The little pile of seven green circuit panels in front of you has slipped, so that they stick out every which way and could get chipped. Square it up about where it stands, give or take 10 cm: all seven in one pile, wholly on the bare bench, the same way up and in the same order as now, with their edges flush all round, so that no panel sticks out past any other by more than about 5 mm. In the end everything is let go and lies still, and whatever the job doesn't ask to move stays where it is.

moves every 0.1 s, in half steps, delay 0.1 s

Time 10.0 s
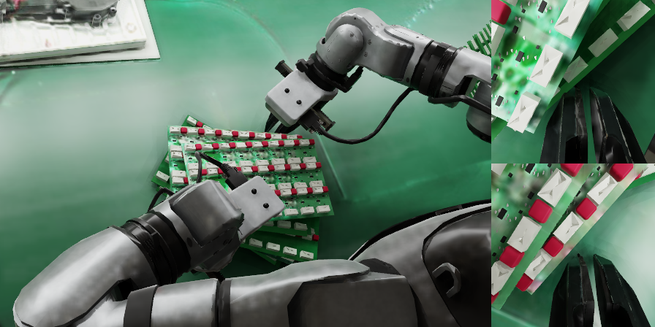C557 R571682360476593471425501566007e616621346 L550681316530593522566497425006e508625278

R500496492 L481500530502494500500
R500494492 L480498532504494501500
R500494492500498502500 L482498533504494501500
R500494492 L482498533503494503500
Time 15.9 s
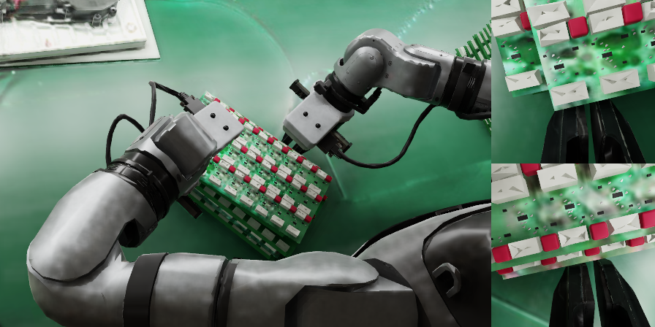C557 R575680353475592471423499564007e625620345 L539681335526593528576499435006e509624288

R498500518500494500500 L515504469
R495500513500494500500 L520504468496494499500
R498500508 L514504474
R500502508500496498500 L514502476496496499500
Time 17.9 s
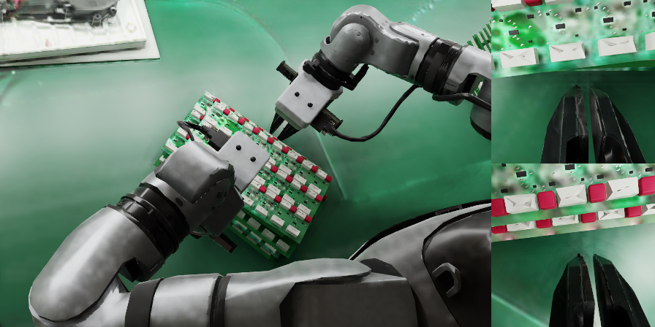C557 R571680359477592468418499557007e616620346 L547680326522592533583500444006e511629282

L512506476494500499500
L511506478492500498500e498496500
R503502503 L509506479492502498500e496492501
L509508479492502498500
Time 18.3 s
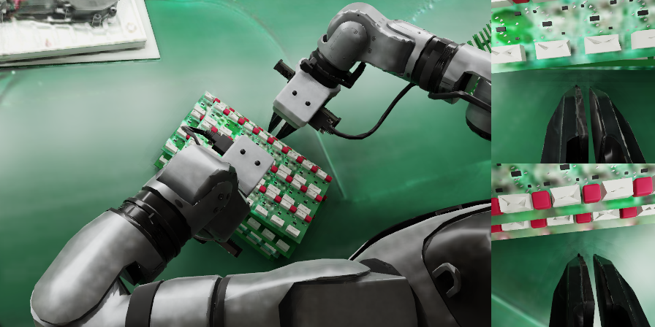C557 R571680359478592468417500556007e615620346 L549679326522592533584500445006e511630282

L505512479492502500500
L504510481492502500500
L504510481492504498500
L504508484494502499500
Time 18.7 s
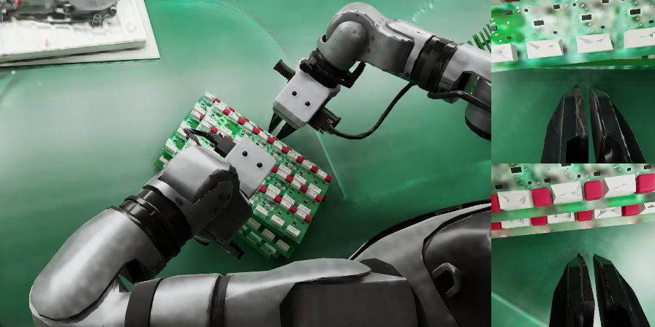C557 R571680359479592468417500555007e615620346 L549680325522592532584499445006e511629283

L500504490
hold
hold
hold
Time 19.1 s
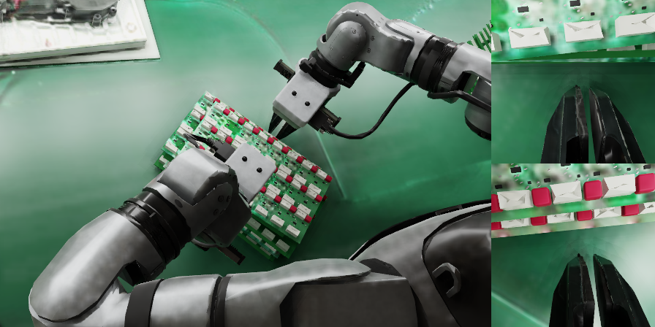C557 R571680359479592468417500555007e614620346 L549680323523593530583497445006e511629282

R500504500 L498504500
R500508500 L498508502
R500510500 L499510504
R500510498 L499512504
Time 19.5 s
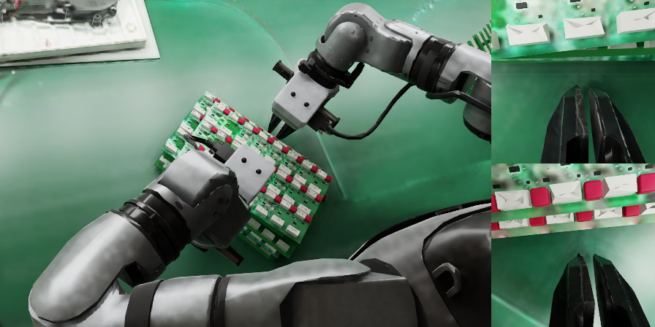C557 R571681359480592468416501555007e614620346 L549681323522593530583498444006e511629282

R500512498 L502512502
R500514498 L502512502
R503512497 L503508505
R505510497 L502506500
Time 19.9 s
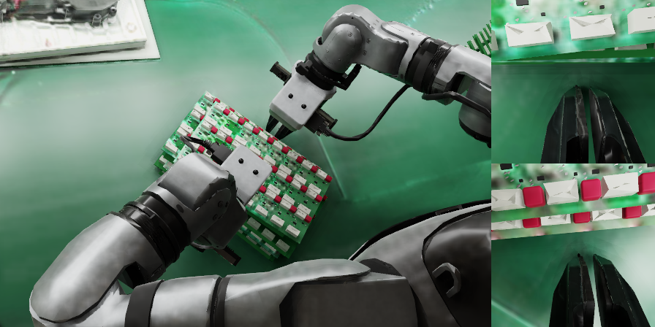C557 R571682359479592468416500554007e613621346 L549682324523592531583498445006e511629282

R505508497 L500506498
R505508497 L501506496
R505510497 L501506496
R505510497 L501506496
R505508497 L501506496
R505508497 L501506496
R505508497 L501506496
R505508497 L501506496
R505508497 L501506496
R505508497 L501506496
R505508497 L501506496
R505508497 L501506496
R505508497 L501506496
R505498497 L499498496
R506490499 L499488494
R503492495 L501490496
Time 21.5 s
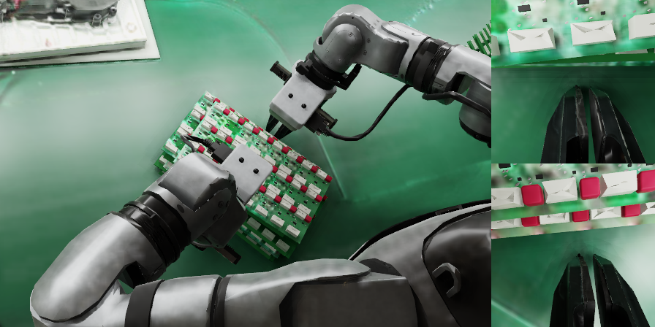C557 R571681360479593469416500555006e613621346 L549682324522593530583498445006e511630282

R498496491 L503492503
R492498488 L507496514
R491500484 L512498519
R490500481 L512500519
